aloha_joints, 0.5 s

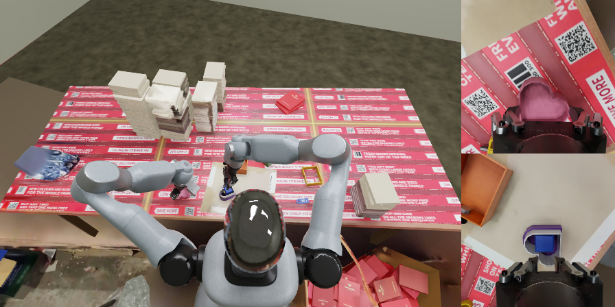R joints -126 -78 90 91 -123 30 51, 408 91 84, -12 21 -97, -90 -44 2, 27. L joints 109 42 -53 -116 -9 20 50, 403 329 11, 15 21 -97, -82 57 0, 76. Camera -154 36 1192, 56 3 -83, 3 -100 -2
[1.900, 0.728, -0.921, -2.021, -0.155, 0.354, 0.866, 0.76, -2.201, -1.363, 1.571, 1.588, -2.152, 0.516, 0.895, 0.27]

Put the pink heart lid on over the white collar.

[1.867, 0.723, -0.921, -2.029, -0.164, 0.345, 0.890, 0.35, -2.300, -1.197, 1.583, 1.467, -2.008, 0.441, 0.990, 0.90]
